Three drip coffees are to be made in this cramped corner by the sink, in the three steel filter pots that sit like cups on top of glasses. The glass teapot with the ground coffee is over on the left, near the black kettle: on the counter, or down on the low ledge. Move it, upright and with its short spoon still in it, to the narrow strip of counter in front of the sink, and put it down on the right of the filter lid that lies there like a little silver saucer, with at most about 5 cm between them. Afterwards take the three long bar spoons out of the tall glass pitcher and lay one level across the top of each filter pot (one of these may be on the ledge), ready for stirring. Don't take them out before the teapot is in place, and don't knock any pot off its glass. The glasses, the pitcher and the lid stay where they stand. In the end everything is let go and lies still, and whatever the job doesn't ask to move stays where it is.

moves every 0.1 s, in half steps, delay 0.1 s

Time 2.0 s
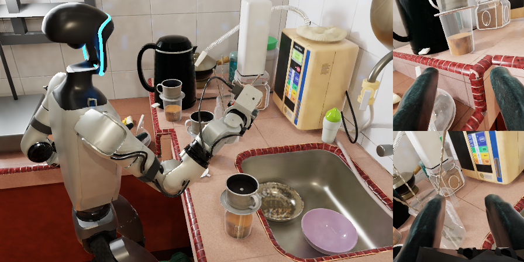C532 R541611464543512590582537456036e492625402 L454652498562495579578520440050e396631441

R501488498 L437548499476478493500
R501490498 L444546499476480497500
R501490498 L452544498476482497500
R501490498 L464536497479486499500
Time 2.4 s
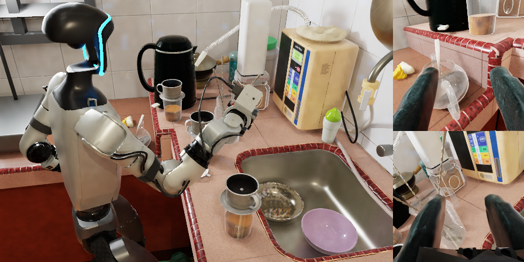C532 R541611464542512590582537456036e492624402 L445659499551502586586509449050e396630440

R501494498 L471532494481488500500
L474530493483490501500
L476530493483490504500
L479530492485492505500
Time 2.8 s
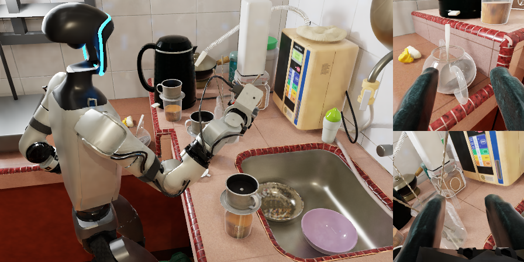C532 R542610463542511590582537457036e492624402 L441663499546508589589503454050e396630439

L481528493485492505500
L481524493486492503500
L481526493486492503500
L484520492489494503500
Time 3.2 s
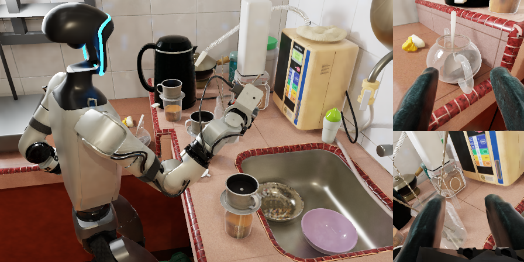C532 R542610463542511590582537457036e492624401 L439666499542515590591501458050e396630438

L488514493492498502500
L491512492493498503500
L491510492
L490508494
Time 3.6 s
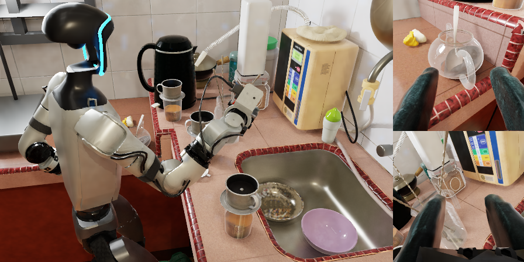C532 R542610463542511590582537457036e492624401 L439667499541517590591499459050e396630438

L491508495
L493506496
L497504498
L497502498
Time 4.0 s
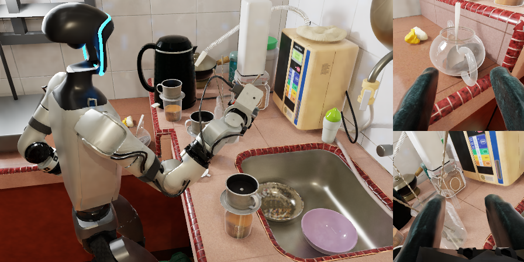C532 R542610463542511590582537457036e492624401 L438668498540518590591500459050e396629438

hold
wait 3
L512504519499498502500
L521510539497494501500
L525512551497494501500
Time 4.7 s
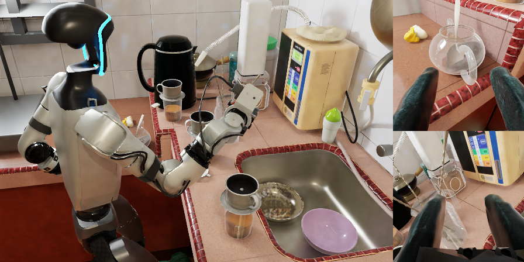C532 R542610463542511590582537457036e492624401 L439668499540520590591500460050e396630438

L518514555
L514512551
L511512544
L498508529501498503481
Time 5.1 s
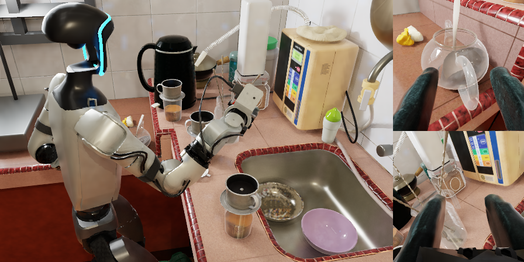C532 R542610463542511590582537457036e492624401 L443670507538520590592499462050e399634443

L490504517501500503481
L484500511502500501474
L485498512502500501484
L490496513503498499475
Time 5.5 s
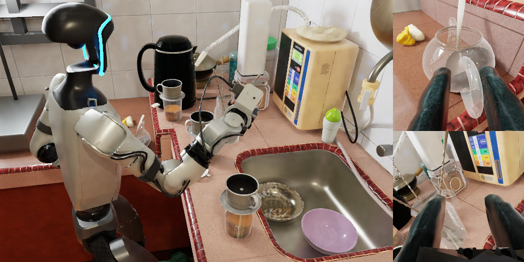C532 R542610463542511590582537457036e492624401 L442671510537521590592499462022e399634445

L492496509502500501482
L496498507502500501493
L496496507502500501493
L499496506502500501493
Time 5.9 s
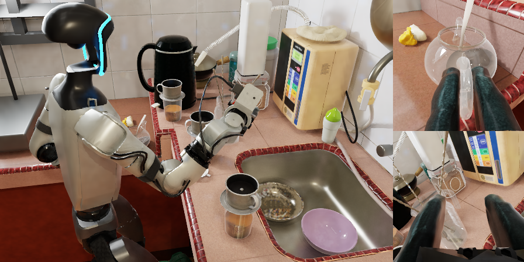C532 R542610463542511590582537457036e492624401 L441671510537521590592499462009e399634446

L499496506
L499496506
L498484503
L499470502
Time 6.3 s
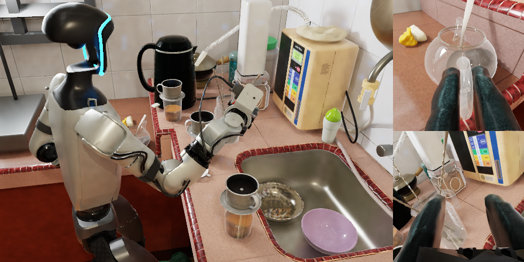C532 R542610463542511590582537457036e492624401 L441671511538522590592500461009e398634445

L497452498
L502438497503500495493
L496424491504502493493
L490416487504502493493
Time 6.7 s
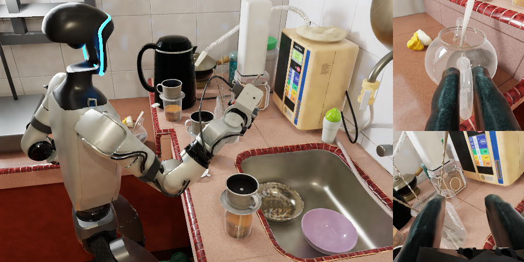C532 R542610463542511590582537457036e492624401 L439665510536524590593501462009e394630443

L495436492506502494493
L507460500504500493493
L511482502503500495493
L506488501
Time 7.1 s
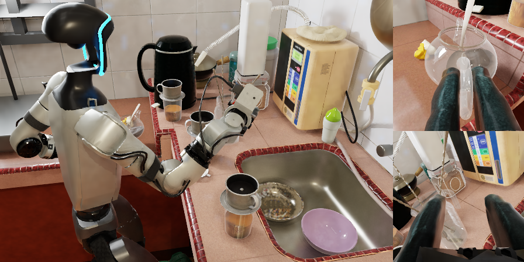C532 R542610463542511590582537457036e492624401 L437658508537523590593501462009e390626440

L506488501505502496493
L504488500505502496493
L504488500
L502494501
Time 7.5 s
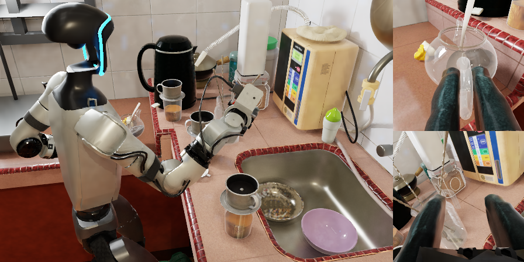C532 R542610463542511590582537457036e492624401 L437657509537522590593500462009e390626440

hold
hold
hold
hold
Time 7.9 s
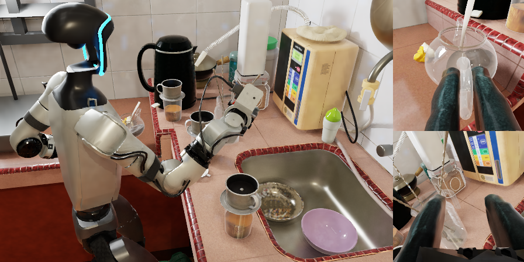C532 R542610463542511590582538457036e492624401 L437656509537521590593500462009e389625440

hold
L500482477500516500493
L498462454500532500493
L502450440501542498493
L507446443500544496493
L509452447500546496493
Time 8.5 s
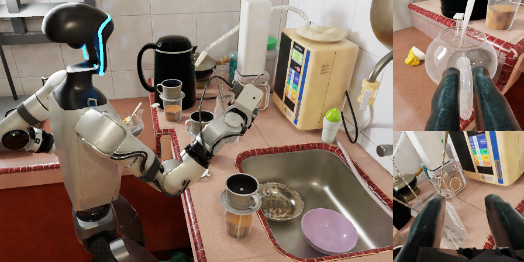C532 R542610463542511590582538457036e492624401 L436651501553522582584502445009e383617439

L507458450499546494493
L509462454499544494493
L506466459500542496493
L508470460502542497493
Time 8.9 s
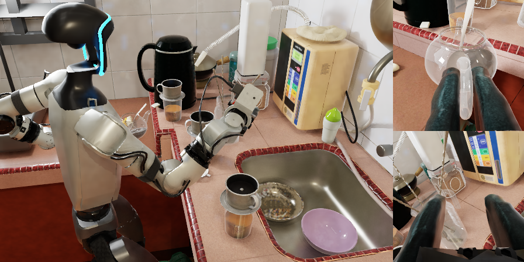C532 R542610463542511590582538457036e492624401 L438645492575522562564500423009e377607442

L510472461501542498493
L509478463500542500493
L511480462500542500493
L518480464501542498493
